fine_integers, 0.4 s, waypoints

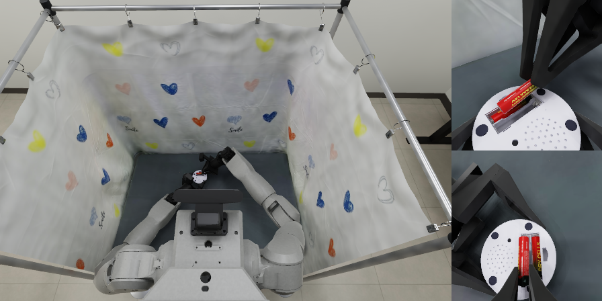R 561 67 70, -14 70 -70, 97 -4 -23, 9. L 542 93 32, 75 -62 -24, -63 -77 2, 85. Camera -87 -35 1385, 52 -2 -86, -1 -100 2
56094,6700,6996,-18123,-15811,-4997,924,54210,9331,3180,20667,-7182,15972,8521

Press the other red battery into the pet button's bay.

55987,6830,6894,-18082,-15849,-5020,0,54204,9336,3181,20666,-7179,15972,4479
